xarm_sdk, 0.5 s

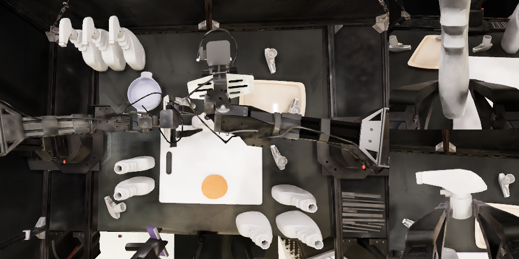R 200 -37 234, 68 0 -73, 8 -99 7, 30. L 73 22 122, 3 -91 -40, -100 -4 2, 38. Camera 2 -16 856, 7 7 -100, 1 -100 -7
right.set_servo_cartesian([200.3, -37.3, 233.9, 174.5, -42.6, 8.3])
right.set_gripper_position(444)
left.set_servo_cartesian([72.7, 21.5, 122.2, 177.8, -66.1, -85.7])
left.set_gripper_position(560)

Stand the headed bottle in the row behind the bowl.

right.set_servo_cartesian([152.2, -8.4, 278.2, 176.0, -59.9, 5.4])
right.set_gripper_position(0)
left.set_servo_cartesian([44.2, 37.3, 117.3, 179.8, -65.6, -88.7])
left.set_gripper_position(0)
